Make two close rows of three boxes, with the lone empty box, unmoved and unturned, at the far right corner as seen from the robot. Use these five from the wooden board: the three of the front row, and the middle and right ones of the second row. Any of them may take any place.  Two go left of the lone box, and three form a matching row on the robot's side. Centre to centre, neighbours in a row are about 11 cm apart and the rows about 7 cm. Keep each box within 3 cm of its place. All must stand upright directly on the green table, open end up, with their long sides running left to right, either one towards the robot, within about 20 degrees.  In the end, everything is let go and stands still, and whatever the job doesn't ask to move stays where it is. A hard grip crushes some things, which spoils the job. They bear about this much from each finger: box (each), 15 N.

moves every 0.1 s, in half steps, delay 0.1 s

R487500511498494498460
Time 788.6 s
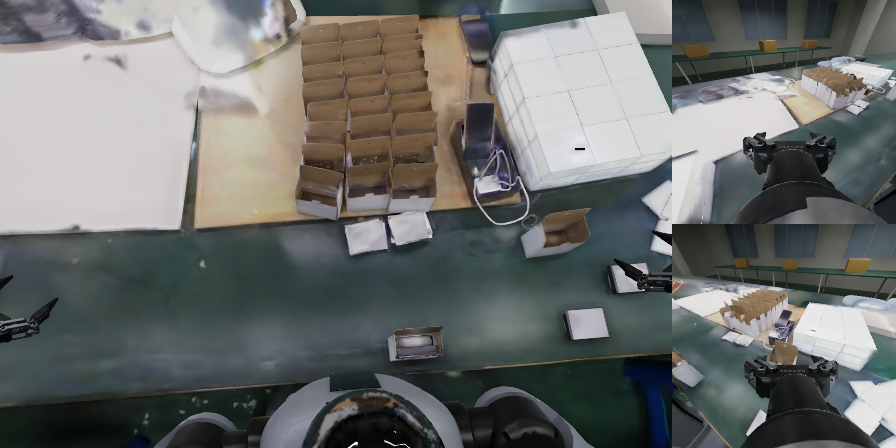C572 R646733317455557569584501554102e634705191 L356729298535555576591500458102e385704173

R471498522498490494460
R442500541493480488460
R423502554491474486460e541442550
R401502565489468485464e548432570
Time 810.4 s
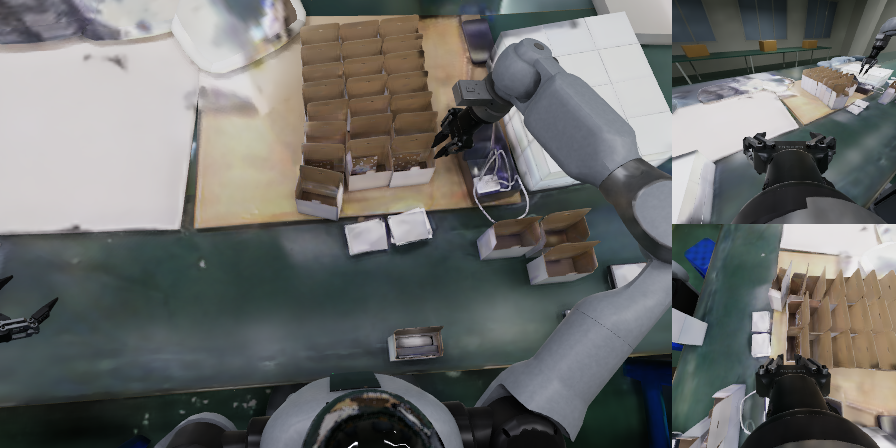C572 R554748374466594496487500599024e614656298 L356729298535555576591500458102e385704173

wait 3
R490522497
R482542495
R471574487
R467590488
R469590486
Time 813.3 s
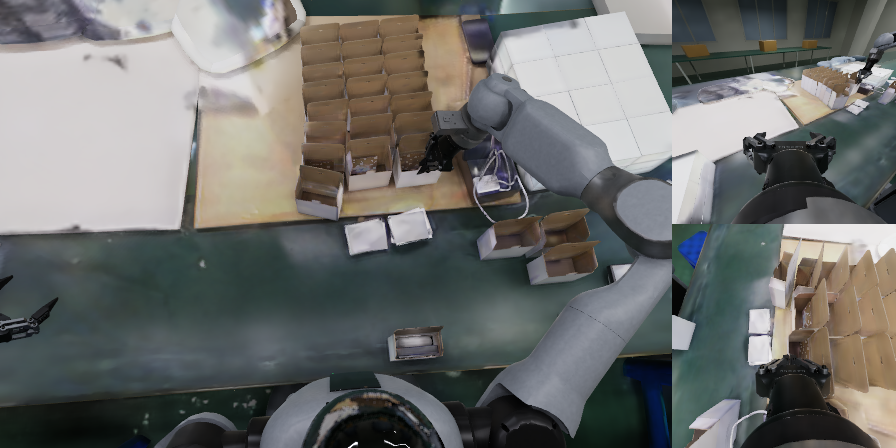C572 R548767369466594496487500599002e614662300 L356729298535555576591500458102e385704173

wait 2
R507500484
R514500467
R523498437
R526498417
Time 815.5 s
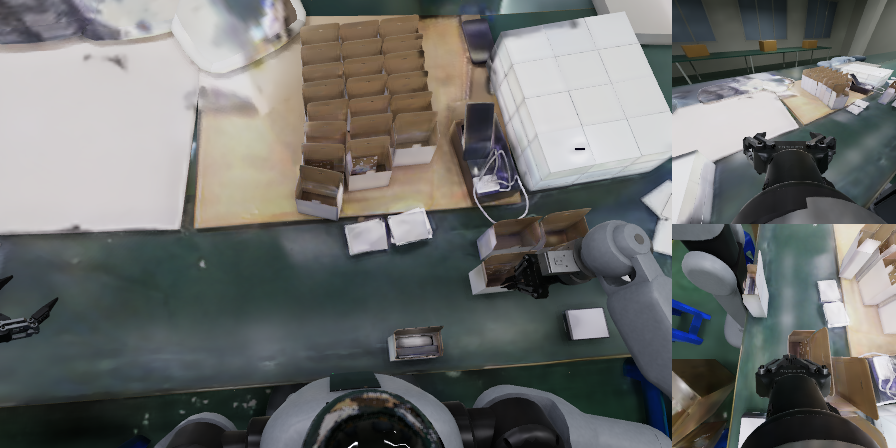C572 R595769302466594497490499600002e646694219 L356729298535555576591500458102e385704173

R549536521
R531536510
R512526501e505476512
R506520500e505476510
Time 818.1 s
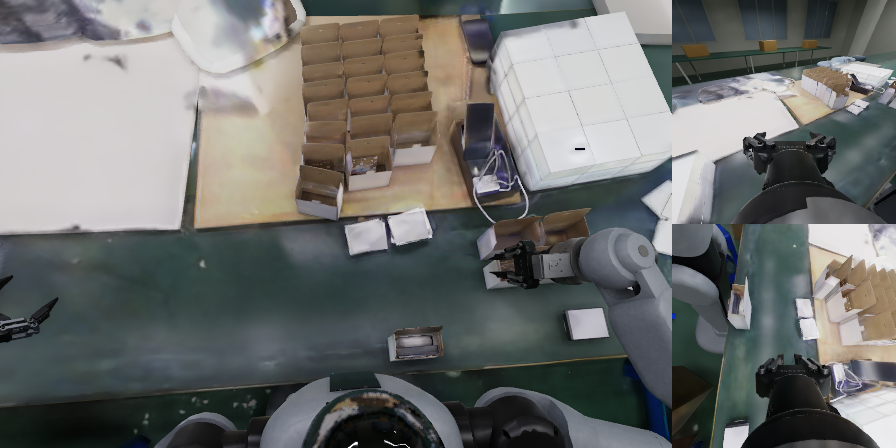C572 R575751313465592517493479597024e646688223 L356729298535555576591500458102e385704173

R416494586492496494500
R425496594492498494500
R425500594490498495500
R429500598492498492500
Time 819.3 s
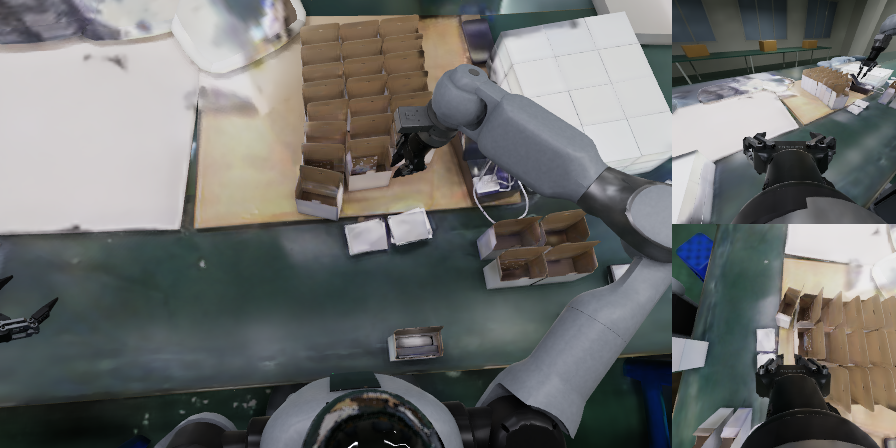C572 R528748366473596498487499599024e611661302 L356729298535555576591500458102e385704173

R476498543
R491502518
R498504506e484490505
Re490490503
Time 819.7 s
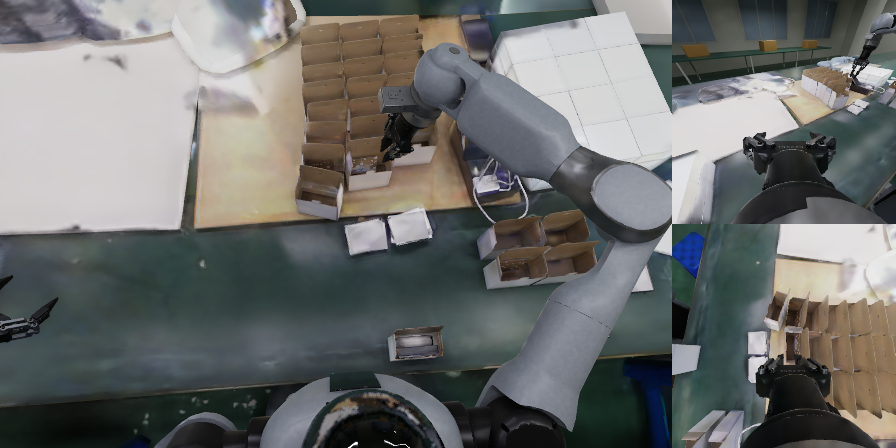C572 R525748371474596498488499599024e603659307 L356729298535555576591500458102e385704173

hold
hold
hold
R494520498498500498500
R488542495
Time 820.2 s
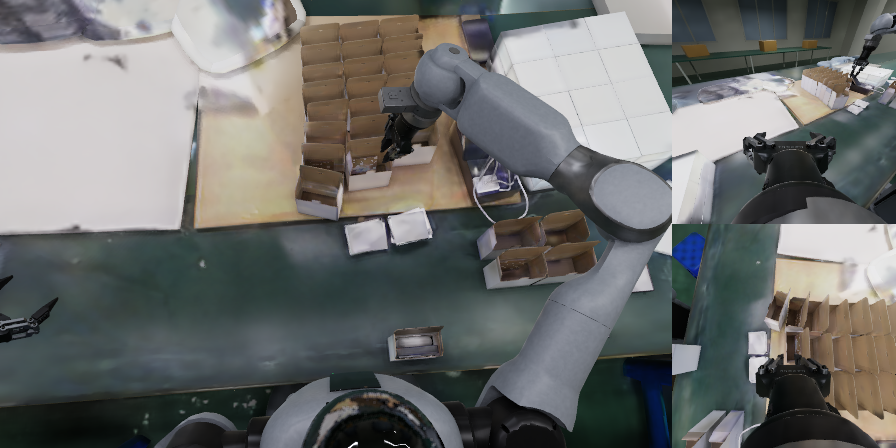C572 R525749372474597498488499599024e602659307 L356729298535555576591500458102e385704173

R479576489498498498500
R477596487
R477592485e475530519
R481578489e475522517
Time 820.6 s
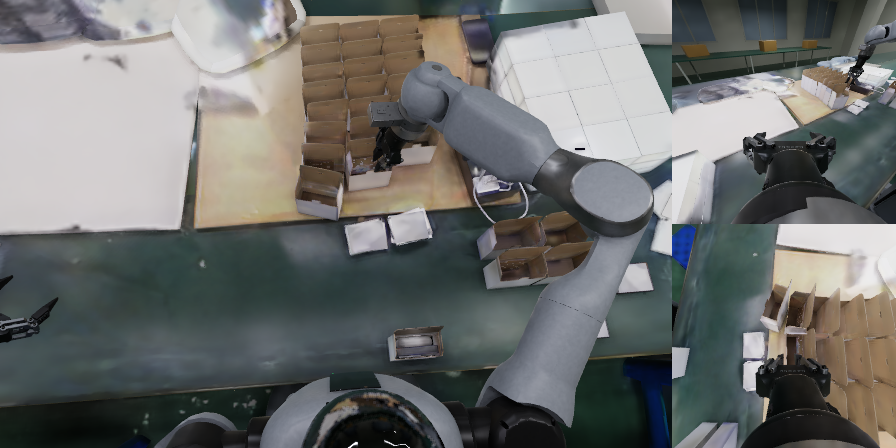C572 R521763371475597497488500599024e599664310 L356729298535555576591500458102e385704173

R488556495
R490546495
R494526496498500500481
R498512496498500500481
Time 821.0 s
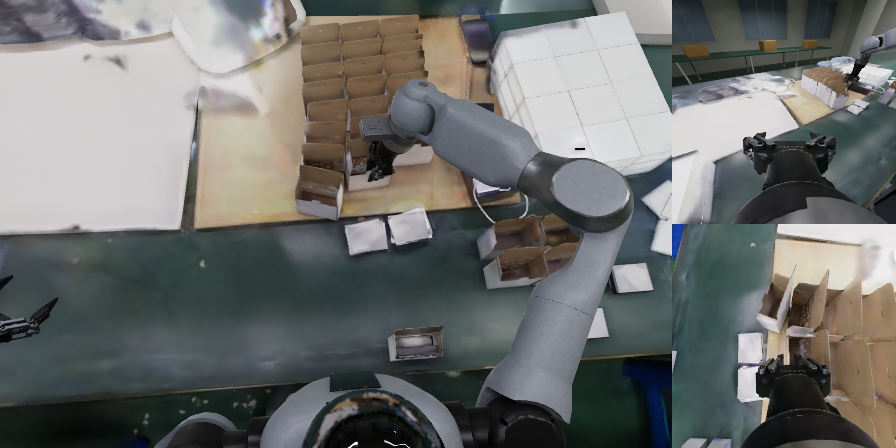C572 R519773370475597497487500599021e596668312 L356729298535555576591500458102e385704173

R500502500500500500487
Re494490500
Re494490500
hold
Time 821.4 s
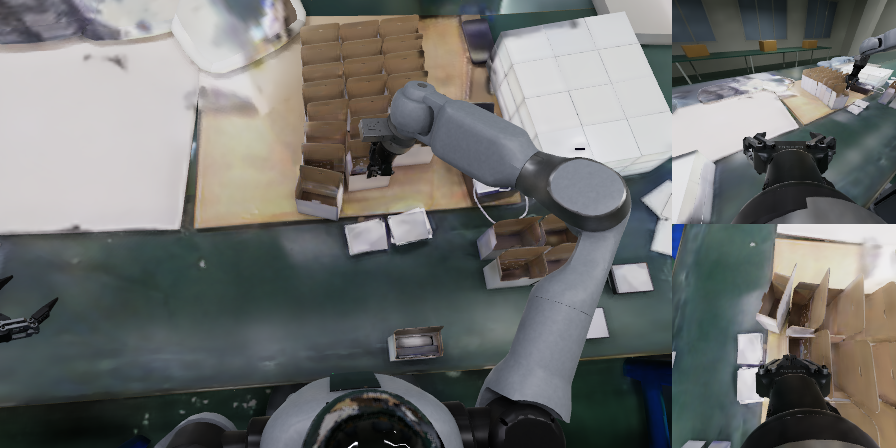C572 R518774370475597497487500599002e596668312 L356729298535555576591500458102e385704173

hold
hold
R500500496506500502500
R500498496512500505500
R502490496512500503500
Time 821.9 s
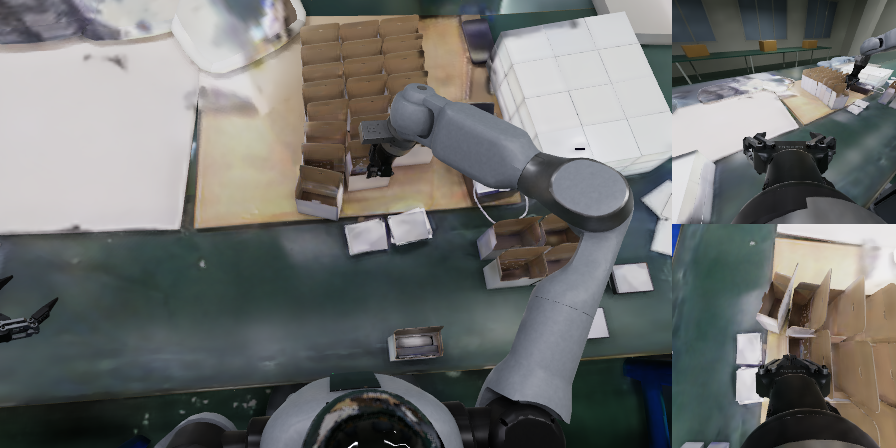C572 R518774370474596501487496599002e597667312 L356729298535555576591500458102e385704173

R502484498508500502500
R502472492500500500500
R507466490494500500500e494462494
R507468490490500501500e488460497
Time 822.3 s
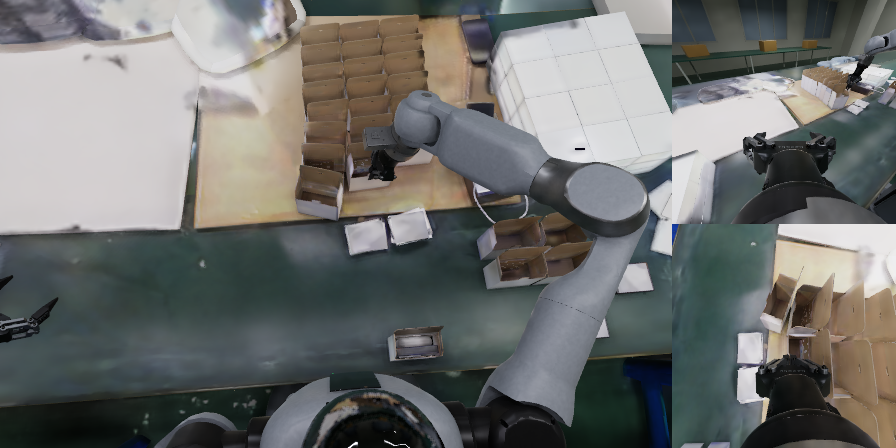C572 R519771368473596502487495599002e600665310 L356729298535555576591500458102e385704173

R514474493490500497500
R508486498494500498500
R502492504
hold
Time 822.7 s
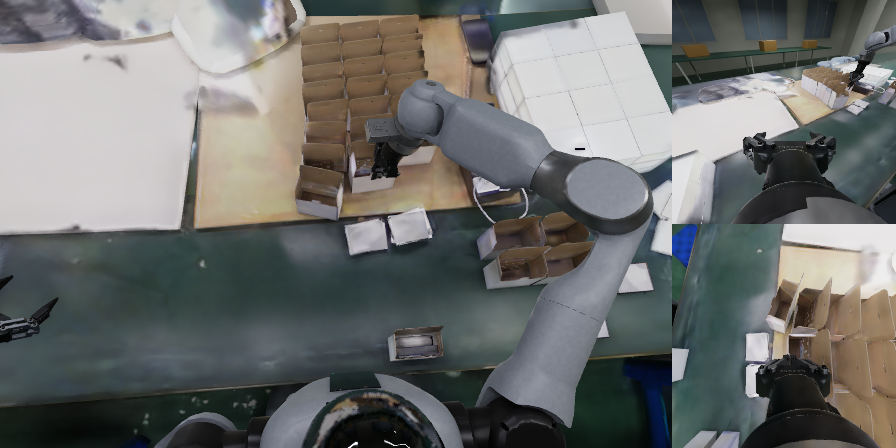C572 R520767366474597496487500599002e599660309 L356729298535555576591500458102e385704173

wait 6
R513500487
R527500475
R552502457
R567502444
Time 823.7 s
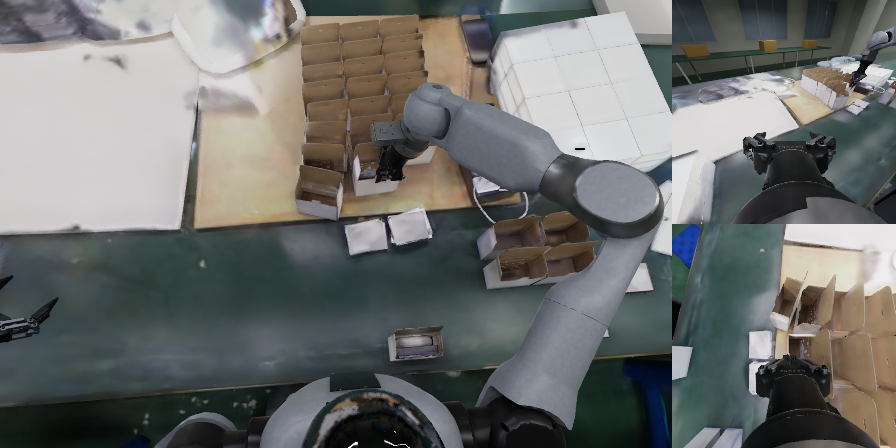C572 R524767363474596496487500599002e603659307 L356729298535555576591500458102e385704173

R580500430500504498500e575476440
R584500424e576474430
R586500417500502500500
R588502419500504502500
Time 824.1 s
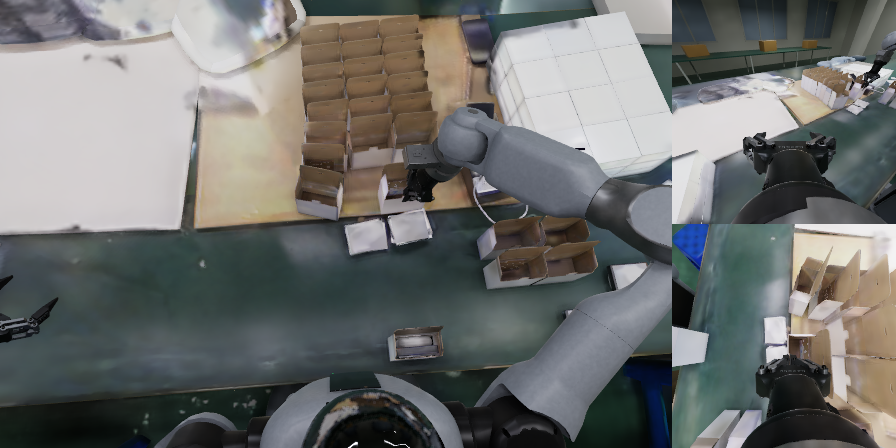C572 R543767348475597497489500599002e619656292 L356729298535555576591500458102e385704173

R586500417
R584500420500504500500
R578506422e561510405
R576514424e555520405
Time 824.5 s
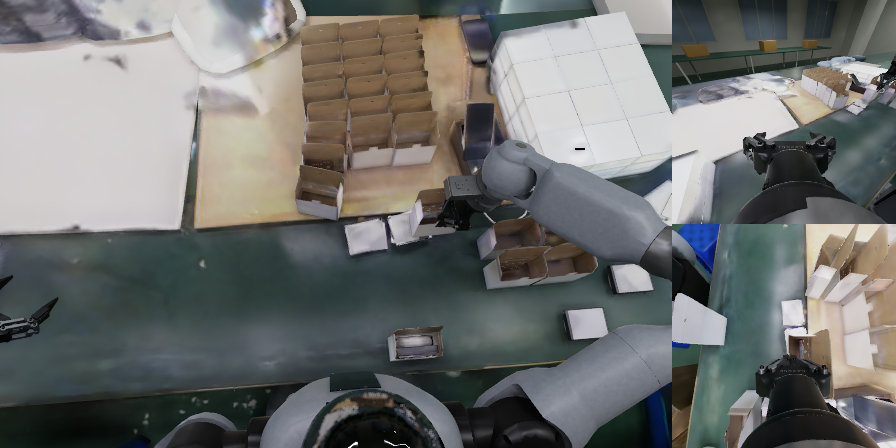C572 R559767334475597498491500600002e633657276 L356729298535555576591500458102e385704173

R563524435
R549532447
R530532464
R519532477
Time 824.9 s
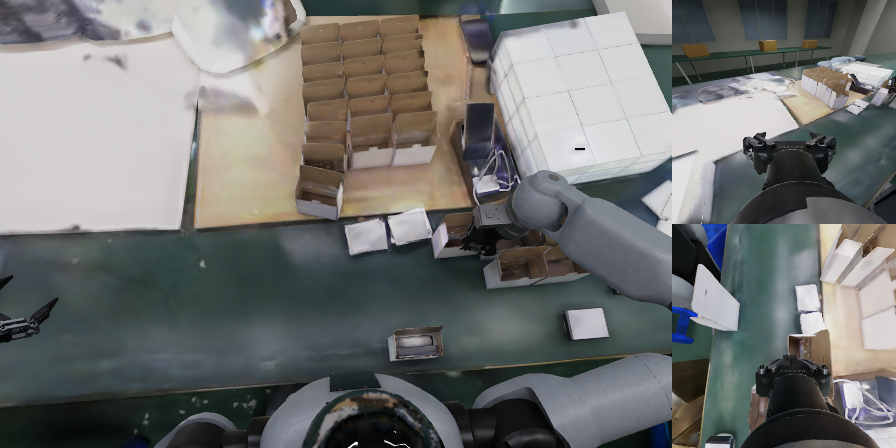C572 R571772323475597498491500600002e641662261 L356729298535555576591500458102e385704173

R508524492
R502520494
R500512500500500500523
R500506500500500500523
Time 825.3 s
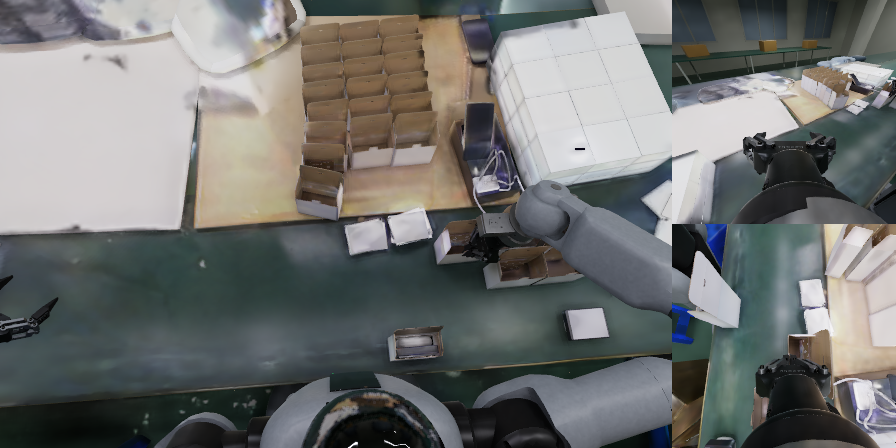C572 R573776321474597498491500600004e643664259 L356729298535555576591500458102e385704173

R500502500500500500517
R500502500500500500505
hold
hold
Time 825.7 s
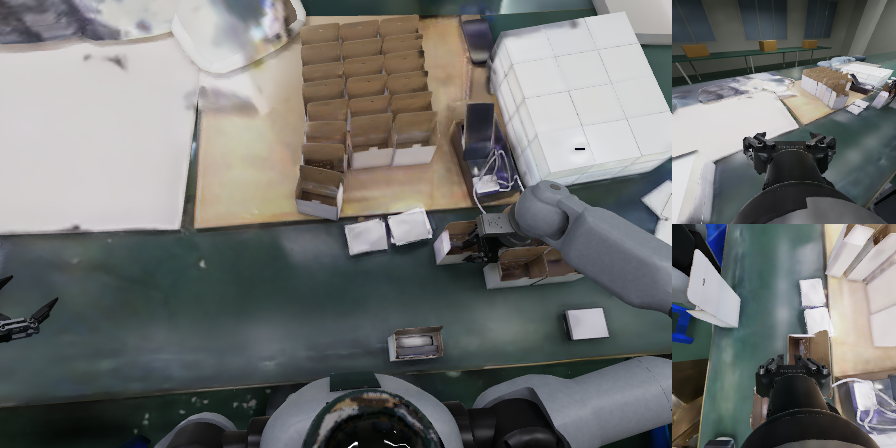C572 R573777321474597498491500600024e642664260 L356729298535555576591500458102e385704173

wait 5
R500476500 L509498514500506502460
R500454500 L519496527498510504460
R502420504 L541494552496520508460e462454534
R504396504 L556494567495528510460e451440551
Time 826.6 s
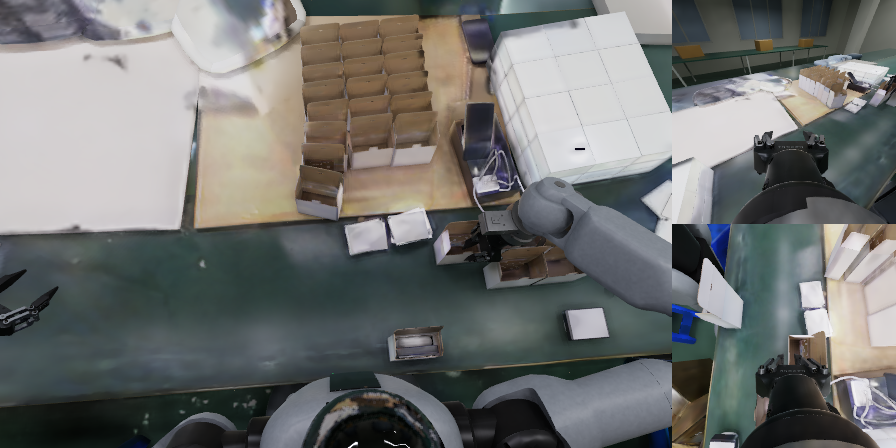C572 R573769320475597496491502600024e644664256 L360729304538557573588503452061e381700178

R533398512 L574496582493534512464
R563414515 L581496586495536512477
R589436515 L588502584495536512491
R601450517 L592508579493534510500
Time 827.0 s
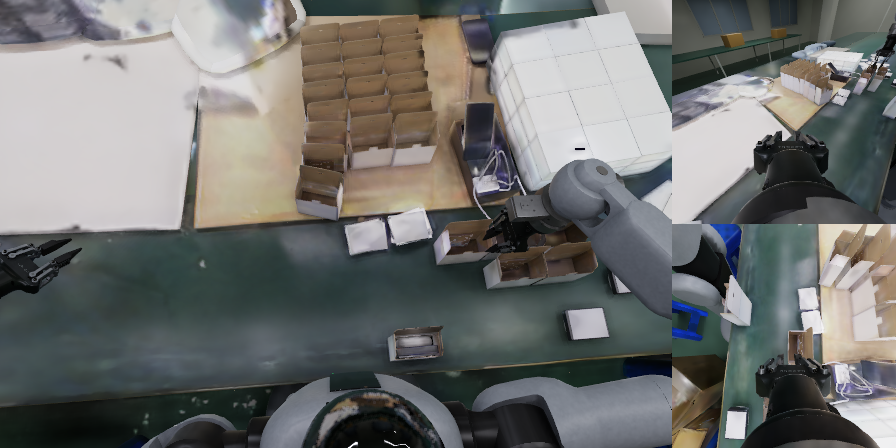C572 R582753321475597497490501599024e646667248 L374727319549563561574507433027e372692192

R583466512 L596512573493534510500e465458600
R561474511 L600514571495536510500
R530486506 L601516565494534508500
R510492505e500490496 L603518561494534508500
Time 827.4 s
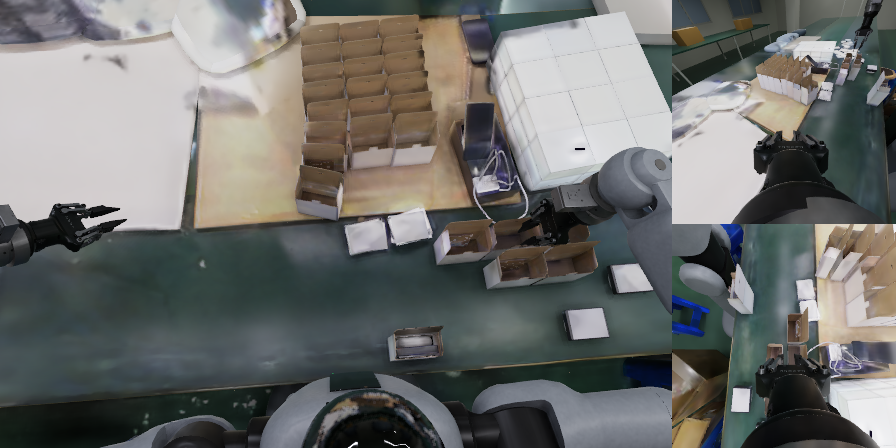C572 R597747323475597497491501600024e648673241 L395729334557569544554509416026e365684213

Re498484498 L605522553494534508500
L609524548494532508500
L610528542492532506500
L612528538492532506500
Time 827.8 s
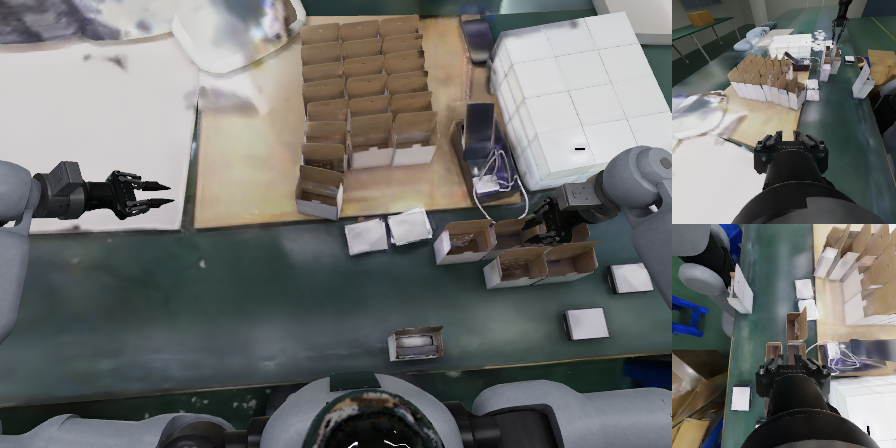C572 R598746323474597498491500600024e647672241 L418733345562574527532508406026e365679235

L612530532494532506500
Re498476500 L614530528494532506500
Re496470500 L615534522494532504500
L617534518494532504500
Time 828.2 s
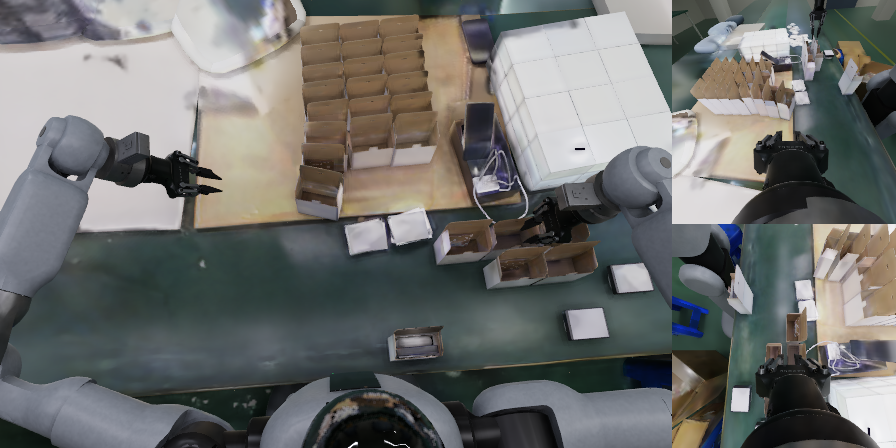C572 R598746323475597498491500600024e647670241 L445739352563577507505505400026e372676261

L611534510494530504500
L608532506494528504500e561480593
Re492456500 L588528501494522504500e554478573
Re490446501 L566522503498518504500
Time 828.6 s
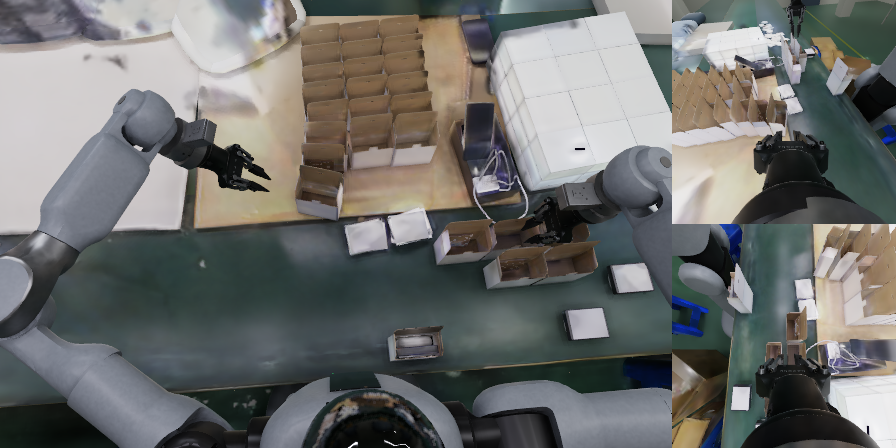C572 R597746323473596498491500600024e647668241 L468746353560579491484500401026e382674279

R508500498 L538512504500510502500
L522510501498506500500
Re492462502 L506506502
Re490460503 Le504490504
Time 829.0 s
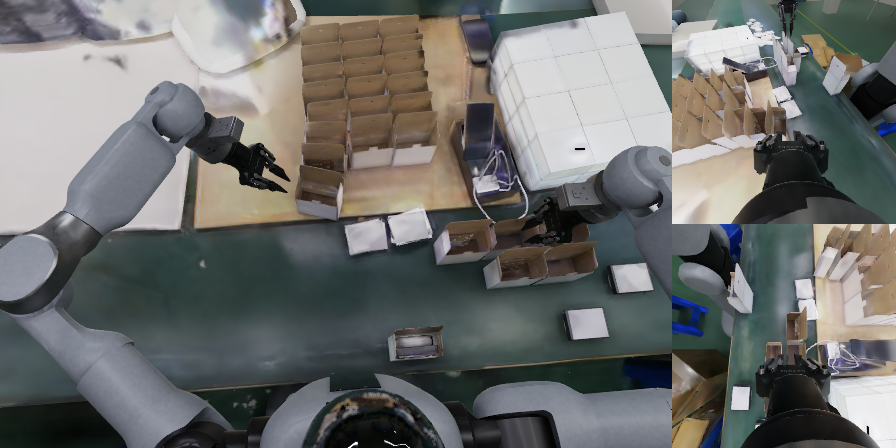C572 R598746323474597498491500600024e646664241 L473747353559580488479500402026e387673285

R504500500 Le502488500
hold
hold
hold
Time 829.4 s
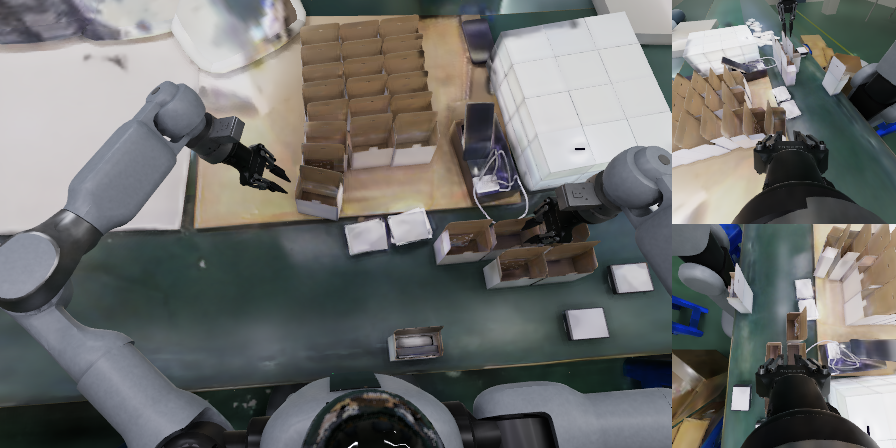C572 R598746323474597497491500600024e645660241 L473748353559579487479500402026e388671285

hold
hold
hold
hold
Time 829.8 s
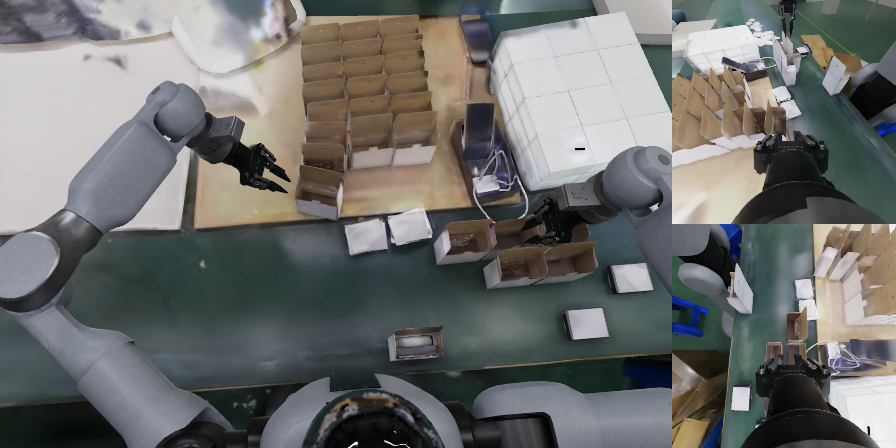C572 R598746323474597498491500600024e645659241 L473748353559579487479500402026e388672285

hold
L512514497
L524530497
L542554490
L549568487
L553576483
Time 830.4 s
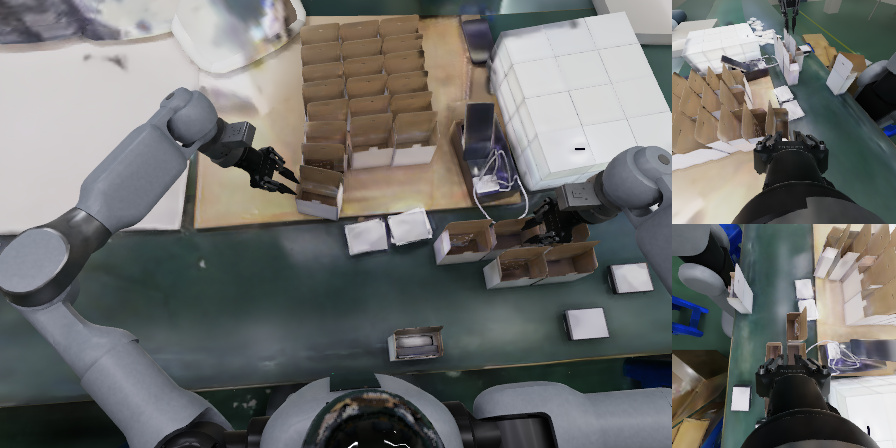C572 R598746323474597498491500600024e645659241 L479754354560579488480501402026e390674288

L553576481e525512525
L545566482e525506523
L535554484
L527540489
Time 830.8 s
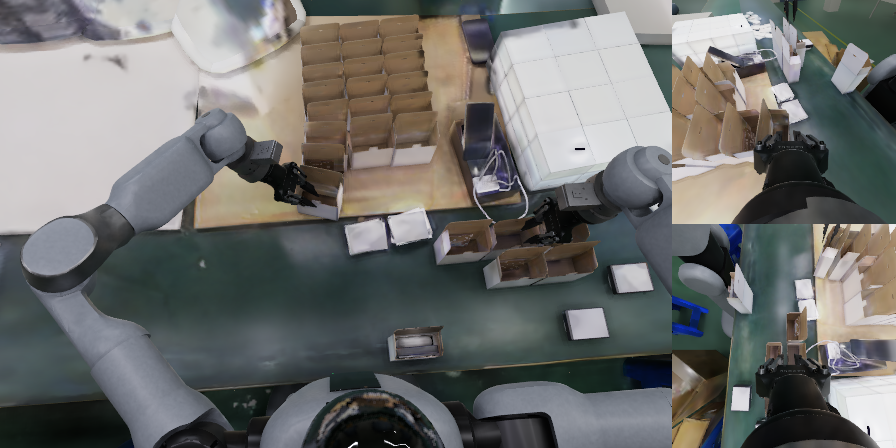C572 R598746323474597498491500600024e645659241 L490769352560579488479500402026e395677293

L523534489
L512520493500500502479e510490507
L502510494500500502479e508482506
L498500496500500500487
